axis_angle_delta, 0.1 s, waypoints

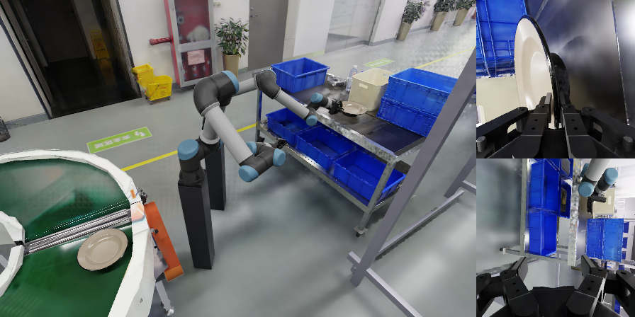R 512 -242 303, 59 66 -46, 30 35 89, 68. L 976 503 185, 80 36 -48, -44 -19 -88, 8. Camera 409 -1406 1165, -10 77 -62, 99 12 0

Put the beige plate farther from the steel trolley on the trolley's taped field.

right position: 0.0 0.1 0.0; rotation: -0.53 0.57 0.63 0.3; gripper: 6.8
left position: 0.5 0.4 -1.4; rotation: 0.73 0.05 0.68 0.3; gripper: 0.0
